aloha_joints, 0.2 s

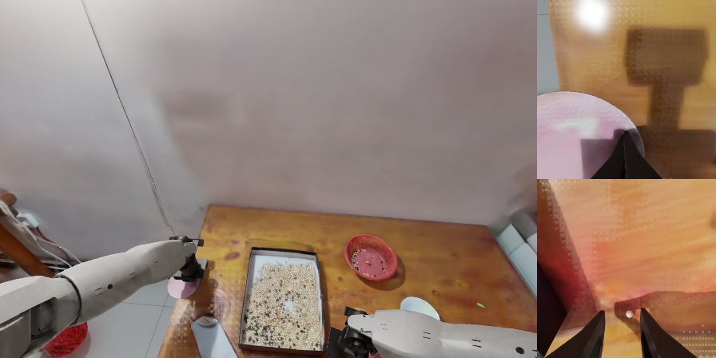R joints -42 -47 94 99 -134 -3 -59, 370 -150 24, 2 1 -100, -35 -94 -2, 27. L joints 53 41 -93 -62 106 43 -23, 608 305 13, 10 -2 -99, -8 -100 1, 0. Torso joints -146. Base. Camera 155 60 888, 74 -1 -67, -1 -100 1
[0.933, 0.717, -1.626, -1.078, 1.850, 0.749, -0.404, 0.00, -0.737, -0.819, 1.637, 1.732, -2.342, -0.053, -1.029, 0.30, -0.146, 0.000, 0.000, 0.000]

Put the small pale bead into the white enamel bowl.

[0.934, 0.717, -1.626, -1.079, 1.849, 0.751, -0.402, 0.01, -0.715, -0.814, 1.641, 1.720, -2.338, -0.057, -1.034, 0.30, -0.146, 0.000, 0.000, 0.000]
